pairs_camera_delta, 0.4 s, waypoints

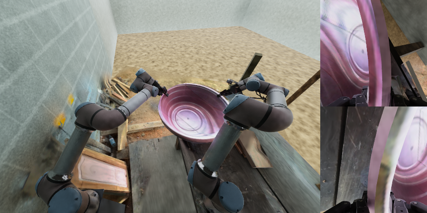R 530 -94 1079, -60 36 71, -77 -3 -63, 35. L 52 -98 1089, 70 56 43, -62 20 76, 35. Camera 926, -1 -67 -74

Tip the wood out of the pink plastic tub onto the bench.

R: position x=+27 y=+9 z=-9 rotation rx=+0.3 ry=+0.2 rz=+0.0 grip=-35 | L: position x=+26 y=+11 z=-11 rotation rx=-0.1 ry=-0.1 rz=+0.1 grip=-35
